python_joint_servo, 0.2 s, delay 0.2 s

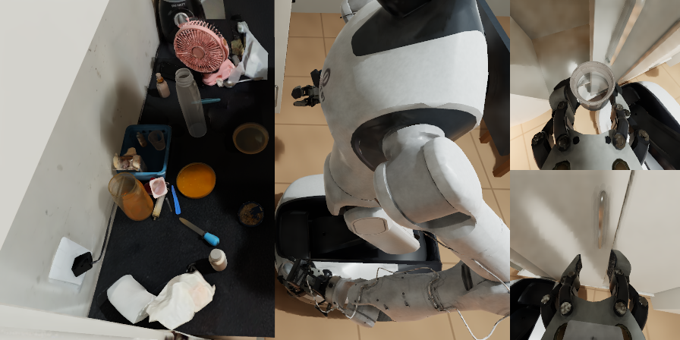R joints -132 -69 104 -65 -84 -23 -62, 126 -418 246, 98 14 -17, 14 -99 0, 49. L joints 134 -70 -91 -92 89 -21 25, 170 268 232, 78 -41 -48, -43 -90 5, 57. Camera 259 476 1216, 2 -49 -87, -100 -3 0
right.servo_j([-2.298, -1.204, 1.819, -1.141, -1.468, -0.398, -1.085])
right.gripper.move(0.049)
left.servo_j([2.333, -1.230, -1.596, -1.598, 1.552, -0.363, 0.433])
left.gripper.move(0.057)

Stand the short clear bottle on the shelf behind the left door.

right.gripper.move(0.050)
left.servo_j([2.008, -1.329, -1.594, -1.289, 1.527, -0.276, 0.417])
left.gripper.move(0.038)
